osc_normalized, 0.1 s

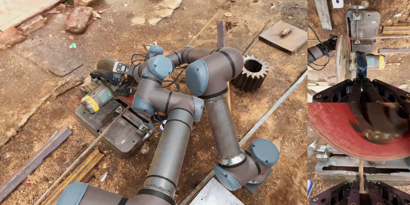R 673 -189 112, -10 61 -79, 99 17 0, 12. L 583 -78 443, 64 10 -76, -15 99 0, 0. Camera 0 272 1277, 42 -37 -83, -67 -74 0

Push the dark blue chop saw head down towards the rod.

[0.000, 0.000, 0.000, 0.000, 0.000, 0.000, 1.00, -0.002, 0.000, 0.002, 0.000, 0.000, 0.000, 1.00]
